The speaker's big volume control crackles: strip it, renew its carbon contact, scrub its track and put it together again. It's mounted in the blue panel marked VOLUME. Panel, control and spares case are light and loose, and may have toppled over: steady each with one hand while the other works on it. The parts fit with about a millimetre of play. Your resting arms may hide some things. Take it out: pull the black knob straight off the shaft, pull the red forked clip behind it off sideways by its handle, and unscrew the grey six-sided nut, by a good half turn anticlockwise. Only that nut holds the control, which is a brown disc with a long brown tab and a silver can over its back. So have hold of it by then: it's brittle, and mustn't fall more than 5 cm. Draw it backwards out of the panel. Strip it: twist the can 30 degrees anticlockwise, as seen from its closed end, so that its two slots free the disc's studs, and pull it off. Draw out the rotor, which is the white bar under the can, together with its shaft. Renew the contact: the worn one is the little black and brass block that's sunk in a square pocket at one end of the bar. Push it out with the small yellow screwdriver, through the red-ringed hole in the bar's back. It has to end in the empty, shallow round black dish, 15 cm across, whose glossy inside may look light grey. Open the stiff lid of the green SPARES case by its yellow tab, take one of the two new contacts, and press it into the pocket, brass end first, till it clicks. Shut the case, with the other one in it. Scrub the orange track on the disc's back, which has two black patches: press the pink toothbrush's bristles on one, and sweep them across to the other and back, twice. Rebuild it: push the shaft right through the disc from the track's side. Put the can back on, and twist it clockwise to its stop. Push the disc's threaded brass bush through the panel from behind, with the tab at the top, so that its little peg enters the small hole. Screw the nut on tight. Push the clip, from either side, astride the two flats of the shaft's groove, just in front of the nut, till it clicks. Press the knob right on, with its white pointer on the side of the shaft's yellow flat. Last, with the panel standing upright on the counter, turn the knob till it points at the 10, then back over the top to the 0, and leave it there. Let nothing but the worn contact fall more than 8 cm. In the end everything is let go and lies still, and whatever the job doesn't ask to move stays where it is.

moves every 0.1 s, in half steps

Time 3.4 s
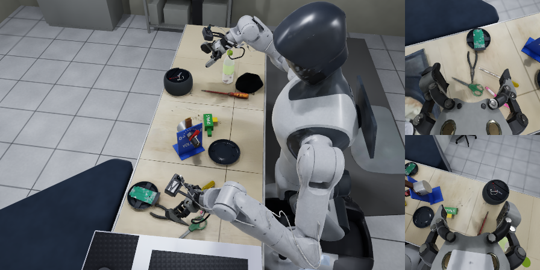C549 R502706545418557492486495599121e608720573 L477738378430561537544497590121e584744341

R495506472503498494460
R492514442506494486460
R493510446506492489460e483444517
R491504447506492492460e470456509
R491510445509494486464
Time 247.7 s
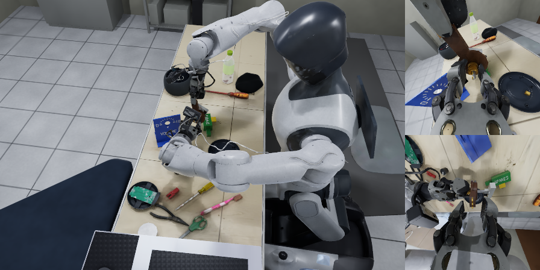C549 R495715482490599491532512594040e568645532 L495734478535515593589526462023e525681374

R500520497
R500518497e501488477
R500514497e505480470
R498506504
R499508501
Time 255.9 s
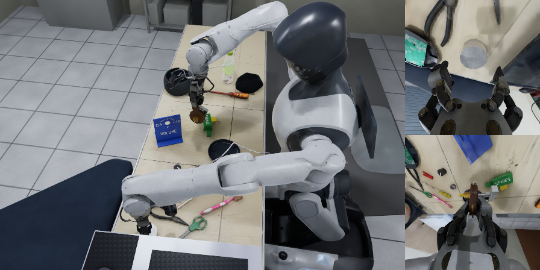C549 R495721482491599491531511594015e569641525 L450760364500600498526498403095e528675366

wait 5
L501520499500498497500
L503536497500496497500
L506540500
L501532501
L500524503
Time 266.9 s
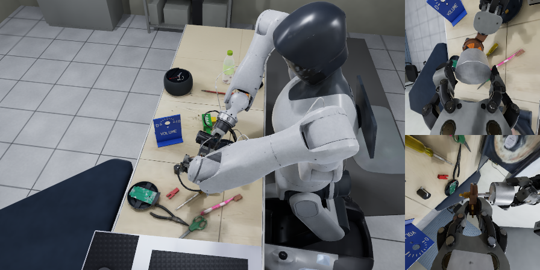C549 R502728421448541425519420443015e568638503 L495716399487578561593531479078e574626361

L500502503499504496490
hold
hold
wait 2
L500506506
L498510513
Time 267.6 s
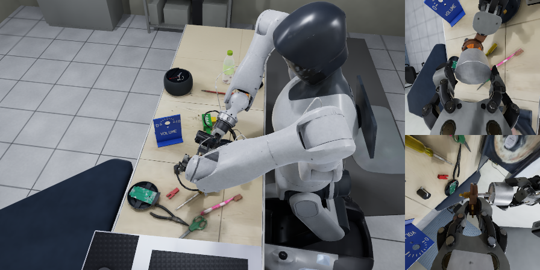C549 R502728421448541425519420443015e568638503 L494717400489579561593530478078e572626361

L497516517
L497520517
L498522516
L500518514
L500514511
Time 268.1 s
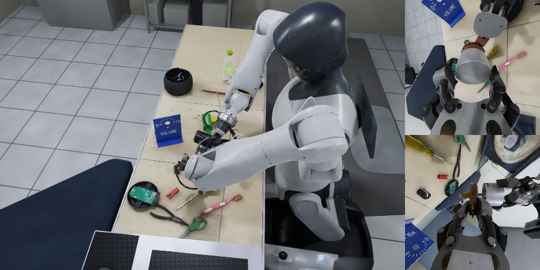C549 R502728421448541425519420443015e568638503 L494721404489579561593530478078e569627363

L500510506
L500508506
L498510507
L500510508
L500512508
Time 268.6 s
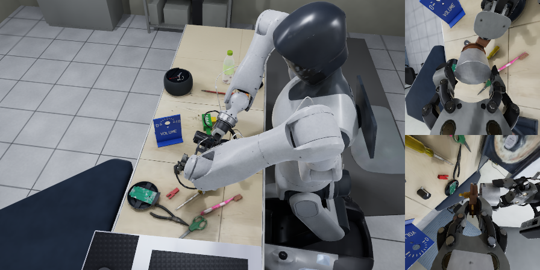C549 R502728421448542425519420443015e568638503 L493723405489579561593530478078e567627363

L501510507
L501506504
hold
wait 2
L503502503500498500490
L501506504
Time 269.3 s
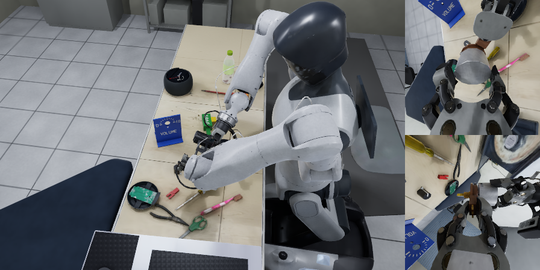C549 R502728421448542425519420443015e568638503 L493725406489579561593530479078e567628364

L501506504
L501506504
L500506506
L498506504
L498506504502494496490
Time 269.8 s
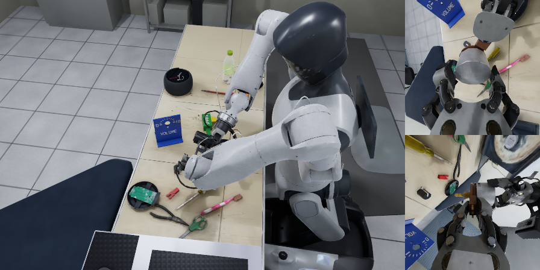C549 R502728421448542425519420443015e568638503 L493726407489578561593529480078e566628364

L500504503503488492490
L501504501500504503490
L501504501497520514490
L500504503498508504490
L498504504502492493490
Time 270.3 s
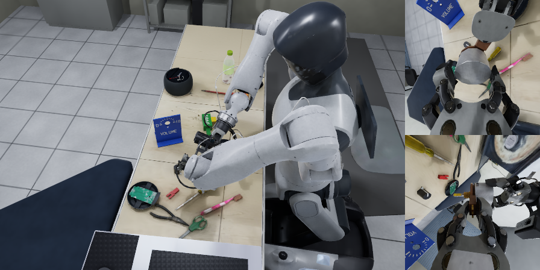C549 R502728421448542425519420443015e568638503 L493727408489578561592531477078e565628364

L498506504502494496490
L498506504
L500506503
L500504503
hold
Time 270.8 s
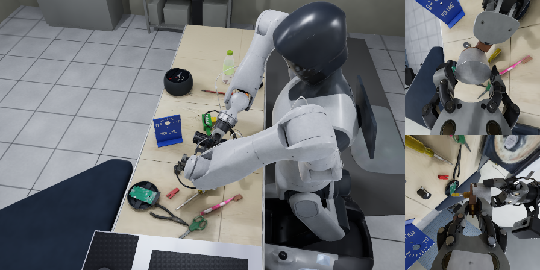C549 R502728421448542425519420443015e568638503 L493728409489578561593530479078e564629364

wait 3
L500502500497510508490
L500500500497522517490
L501500499497526520490
L501500499497524520490
L500498500495524518490
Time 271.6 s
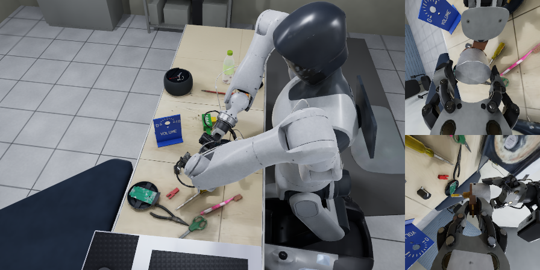C549 R502728421448542425519420443015e568638503 L492728409488579561581543460078e564629362

L501498499494526520490
L500498500495526521490
L500500500497524520490e503506480
L501500499497526520490e502508479
L501500499497526520490
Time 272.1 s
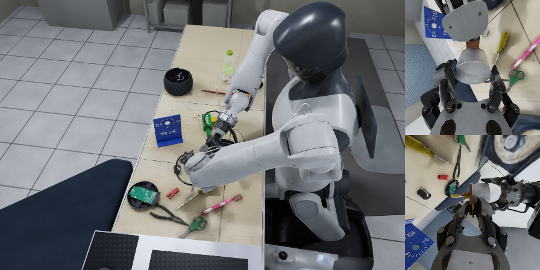C549 R502728420449542425519420443016e568638503 L492727410487579560560555442078e565630360

L501500499497514511490
R496498504 L503502497
R496500504 L503502497
R496500504 L504502496
R496500504 L504502496
R496500504 L503504497
R496500504 L503504497
R496500504 L503504497
R497500503 L504504496
R497500503 L504504496
R497500503 L504502496
R497500503 L504502496
R497500503 L504504496
R497500503 L504504496
R497500503 L504504496
R497500503 L504502496499502499518
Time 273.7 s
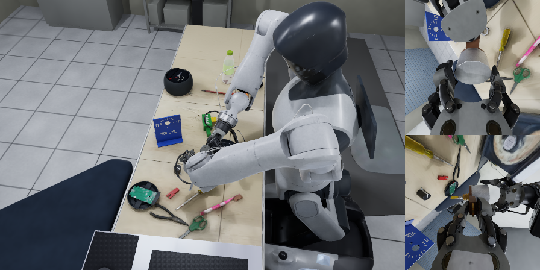C549 R502728420449542425519420443015e568638503 L492727410487579560556556439079e565630359

R497500503 L504502496499502499518
L503502497499500499515
R504498496
R506500494
R506500494
R506500494
R504500496
R504500496
R504500496
R504500496
R504500496
R503502497
R503502497
R503502497
R503502497
R503502497
hold
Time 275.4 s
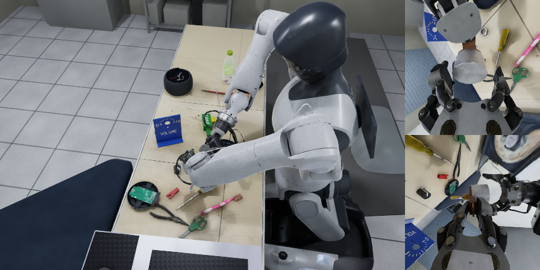C549 R502728421448542425519420443015e568638503 L492727410488579560556555438095e566630359

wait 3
L505480485
L508460468
L507448458
L505444456
R516486523 L505458468499500501460
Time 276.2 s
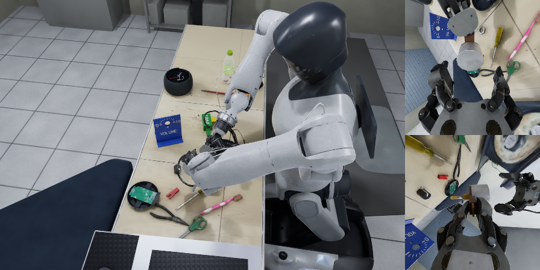C549 R502728421449542425519420443015e569637504 L495718402488579560557555438089e572628358

R530474546 L503476477496500501460
R523476544e530480549 L503488486494500500469
R499476551503508494490e525486556 L501516504492502500488
R484476562503512489490 L501542521487502498500
R477470569503512489490 L506554533487502495500
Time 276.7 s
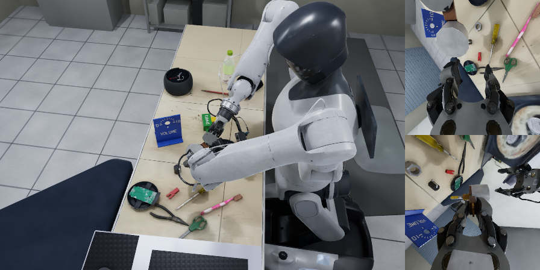C549 R505723434448547428512421440015e576633515 L495721402488584553557550434052e572627360

R483482546502508493490 L505532523492502497500e481504507
R479480545500508494490 L505538523492502497500e477506508
R476482559503510489490 L502552531489502497500
R466474571503514489490 L507564540485504495500
R476480545502508493490 L505540526489504497500
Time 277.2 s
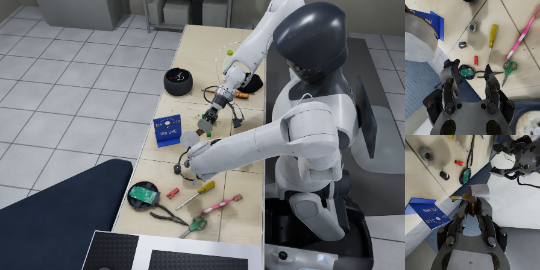C549 R500719447448553433501422437015e582632523 L495732408491589544557541429052e565628366

R478480543502510493490 L506540527490502496500
R475482557504512490490 L502552534486500497500
R467474570504514490490e520504539 L507562543485504495500
R476480545502510493490e511506531 L508540528490504496500e470512520
R478480543500510494490 L503538530487502495500e471514525
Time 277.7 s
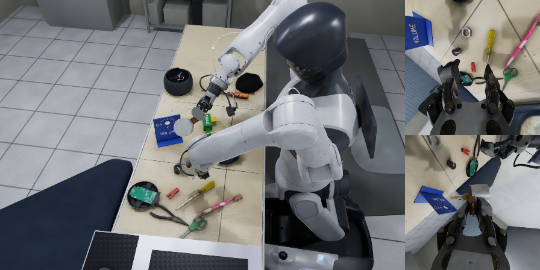C549 R495715459447560440489425435015e586632529 L496744415494594533558531425052e557630375

R476484556503512489490 L499546540483502497500
R467478570503514489490 L506556550482504495500
R478482543502508496490 L503534533489504497500
R476488545503510494490 L503530535486504497500
R472492557505514487490 L500538544480502497500
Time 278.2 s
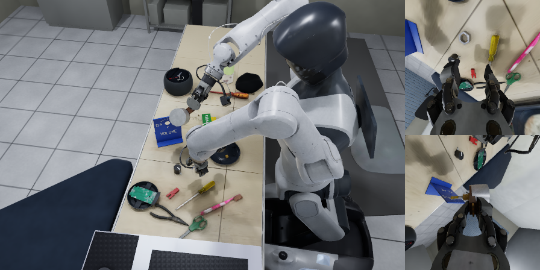C549 R490712472448567446476429434015e587632531 L496754424497598519558517421052e550634388

R461488570505518487490 L506548558479504495500
R476492542503512494490 L502530537489502497500e478524538
R475500540504512493490e490508510 L502528537487504495500e479528536
R468506553506516486490e480512508 L499536545482502495500
R457502563505518487490 L504544562479504495500
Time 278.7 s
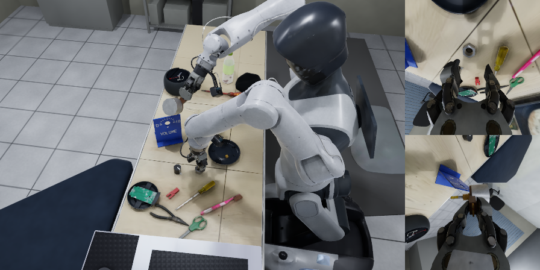C549 R482711486449574456461435435015e585633532 L497763435501600502558501418052e544641402

R474502539502512493490 L503528538486502497500
R472512537503514492490 L501510518
R465520547506518486490 Le493502490
R456522555509520486490 Le493502487
R456528550507520487490
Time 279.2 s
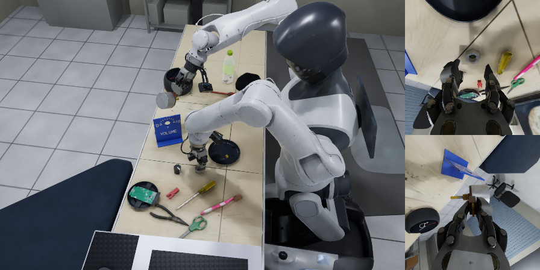C549 R473715497451581467446442439015e577636529 L497766438502600497557497418052e543645407

R454536547507522487490e452528490
R456538544507522487490
R454538538506520489490
R454542538509522489490
R457544541509522489490
